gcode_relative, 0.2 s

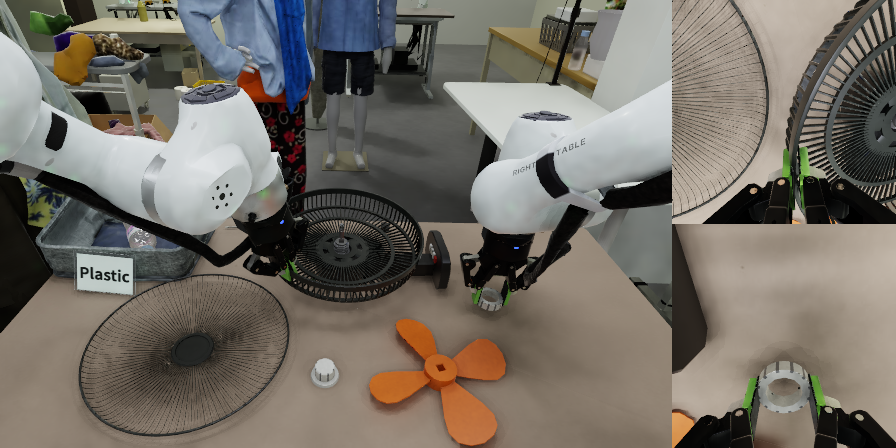R 512 -288 34, 1 0 -100, -6 -100 0, 48. L 498 82 101, 21 -18 -96, 73 -62 28, 8. Camera -50 3 570, 83 0 -56, 1 -100 2

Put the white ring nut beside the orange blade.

T1 G91 G1 X-0.4 Y-1.1 Z-6.0 A0.0 B-0.1 C-2.3 S7.4
T2 G91 G1 X0.0 Y0.0 Z0.0 A0.0 B0.0 C0.0 S0.0
